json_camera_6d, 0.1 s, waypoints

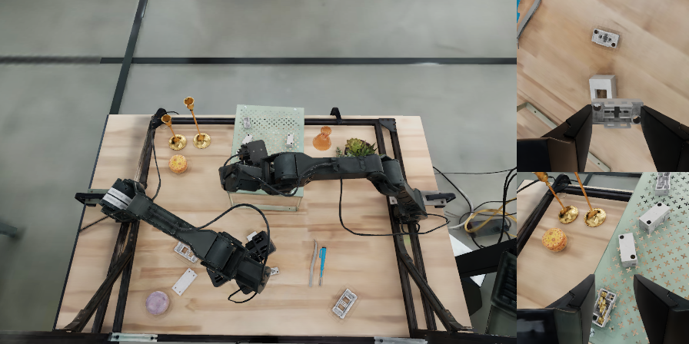R -37 -21 881, -40 -26 88, 91 -24 34, 28. L -25 242 873, 30 25 92, -82 56 11, 35. Camera 1022, -1 -42 -91
{"right": {"position": [-0.037, -0.021, 0.881], "rotation": [-0.120, -0.937, -0.329, 0.909, -0.237, 0.342], "gripper": 0.028}, "left": {"position": [-0.025, 0.242, 0.873], "rotation": [0.488, 0.790, -0.371, -0.821, 0.559, 0.112], "gripper": 0.035}}

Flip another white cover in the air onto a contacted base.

{"right": {"position": [-0.035, -0.008, 0.877], "rotation": [-0.021, -0.979, -0.202, 0.887, -0.111, 0.448], "gripper": 0.027}, "left": {"position": [-0.027, 0.231, 0.868], "rotation": [0.473, 0.815, -0.333, -0.800, 0.556, 0.225], "gripper": 0.000}}
